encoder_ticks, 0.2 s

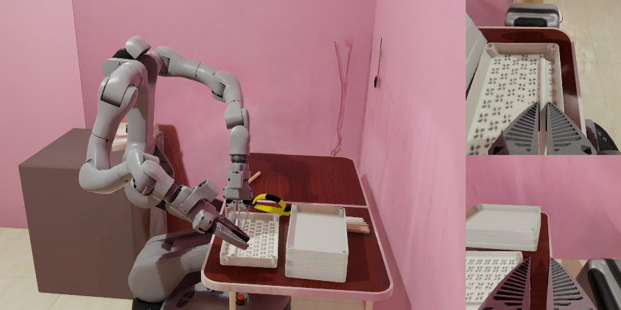R joints -105 -11 50 -131 -8 -59 57, 435 -524 125, 82 1 -58, 0 -100 -1, 31. L joints 8 -7 100 -71 -68 49 -12, 391 -308 30, 1 -47 -88, -100 -1 0, 12. Camera 530 -1766 849, -10 93 -34, 99 10 0
851,1925,2613,555,1959,1381,2700,31,2143,1966,3184,1235,1275,2608,1908,12

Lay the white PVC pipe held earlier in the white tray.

851,1925,2613,555,1959,1381,2700,32,2141,1966,3183,1236,1275,2609,1906,28
